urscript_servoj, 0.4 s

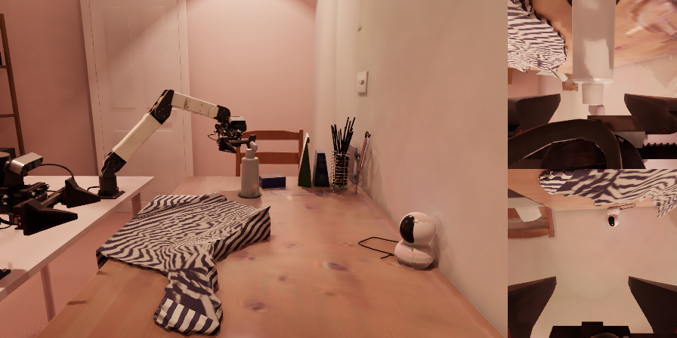R joints 0 4 1 -2 -1 2, 243 -298 180, 100 2 -9, -2 100 5, 88. L joints 29 135 118 -61 68 76, 503 406 171, 53 -77 -37, 82 57 -2, 88. Camera 596 -908 394, -4 97 -22, 100 4 -1
servoj([-0.0011, 0.0696, 0.0101, -0.0268, -0.0105, 0.0432]) # right
rq_move(0) # right
servoj([0.5099, 2.3598, 2.0654, -1.0571, 1.1866, 1.3314]) # left
rq_move(0) # left

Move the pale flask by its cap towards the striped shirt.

servoj([0.4720, 2.3378, 2.0175, -0.9141, 1.1642, 1.2181]) # left
